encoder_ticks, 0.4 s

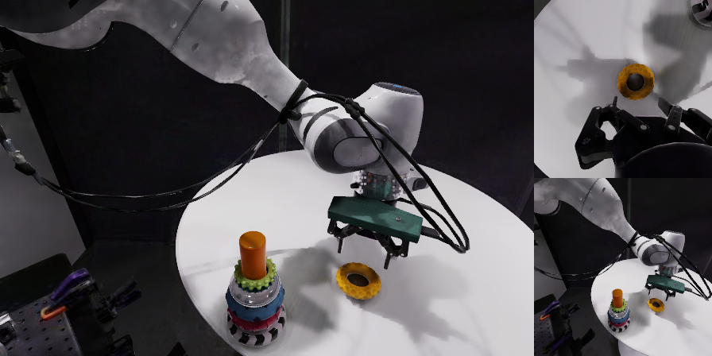R joints -12 46 -17 -88 16 131 -51, 632 -303 41, -2 0 -100, -31 95 1, 88. Camera 190 -491 481, 60 64 -49, 72 -69 -2
1913,2569,1859,1043,2227,3541,1467,88

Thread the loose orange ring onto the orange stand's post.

1904,2597,1870,1043,2240,3579,1455,88
